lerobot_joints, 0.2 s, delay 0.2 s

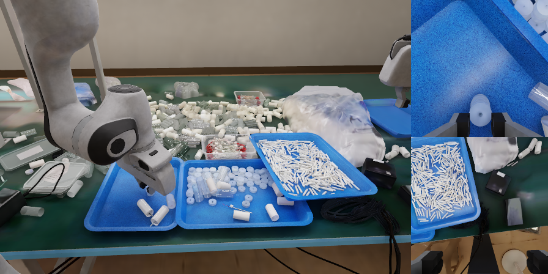R joints 1 -38 0 -159 0 120 46, 324 -391 302, -3 0 -100, 0 -100 0, 78. L joints -32 17 0 -161 -5 180 52, 316 215 37, 4 -2 -100, -56 -83 0, 20. Camera -168 14 498, 85 7 -52, 8 -100 0
{"right_j1.pos": 1.1, "right_j2.pos": -37.9, "right_j3.pos": 0.4, "right_j4.pos": -159.2, "right_j5.pos": 0.2, "right_j6.pos": 119.6, "right_j7.pos": 46.0, "right_grip.pos": 100, "left_j1.pos": -31.8, "left_j2.pos": 16.8, "left_j3.pos": 0.1, "left_j4.pos": -160.9, "left_j5.pos": -4.7, "left_j6.pos": 180.4, "left_j7.pos": 52.0, "left_grip.pos": 25}

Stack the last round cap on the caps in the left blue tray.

{"right_j1.pos": 1.1, "right_j2.pos": -37.9, "right_j3.pos": 0.4, "right_j4.pos": -159.2, "right_j5.pos": 0.2, "right_j6.pos": 119.6, "right_j7.pos": 46.0, "right_grip.pos": 100, "left_j1.pos": -31.8, "left_j2.pos": 16.8, "left_j3.pos": 0.1, "left_j4.pos": -160.9, "left_j5.pos": -4.7, "left_j6.pos": 180.4, "left_j7.pos": 52.0, "left_grip.pos": 74}
